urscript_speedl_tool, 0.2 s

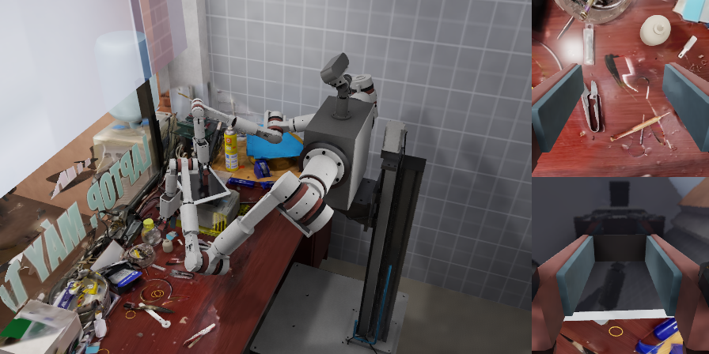R -264 1190 1721, 0 100 0, -44 0 90, 38. L -369 1221 1420, -17 98 7, 39 0 92, 58. Base. Camera 1375, 0 56 83, 100 0 0

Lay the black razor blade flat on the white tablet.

speedl(in_tool([-0.001, 0.003, -0.003, -0.02, -0.01, 0.01]), a=5) # right
rq_move(141) # right
speedl(in_tool([0.000, 0.000, 0.000, 0.00, 0.00, 0.00]), a=5) # left
rq_move(65) # left
set_base([0.000, 0.000, 0.00])
